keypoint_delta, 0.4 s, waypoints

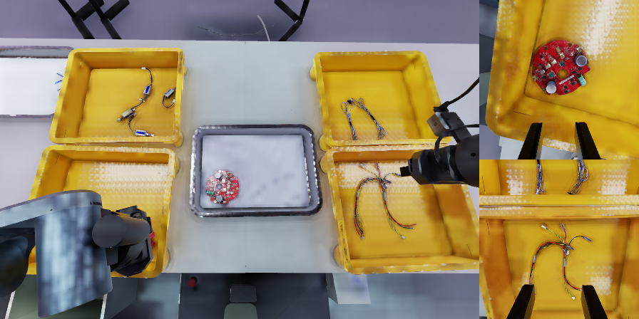R 394 461 111, -1 99 10, 100 1 2, 45. L -211 519 -29, -9 100 -3, -26 0 96, 29. Camera 611, 1 96 29, 100 -1 0

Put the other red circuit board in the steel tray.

L487512487495500502500500494
